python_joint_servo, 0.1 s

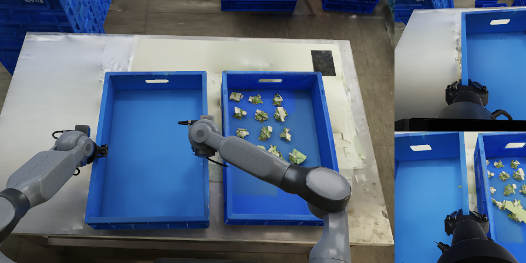R joints 20 79 -66 67 151 -27 69, 609 37 72, 27 1 -96, 2 -100 -1, 14. L joints -50 -38 117 -78 -128 32 -14, 593 414 71, 39 0 -92, 2 -100 1, 17. Camera 110 47 1243, 44 1 -90, 3 -100 0
right.servo_j([0.354, 1.376, -1.150, 1.167, 2.634, -0.468, 1.201])
right.gripper.move(0.014)
left.servo_j([-0.879, -0.672, 2.036, -1.365, -2.230, 0.553, -0.240])
left.gripper.move(0.017)

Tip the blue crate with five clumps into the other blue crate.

right.servo_j([0.335, 1.382, -1.166, 1.157, 2.605, -0.468, 1.176])
right.gripper.move(0.000)
left.servo_j([-0.857, -0.685, 2.048, -1.347, -2.225, 0.530, -0.230])
left.gripper.move(0.000)
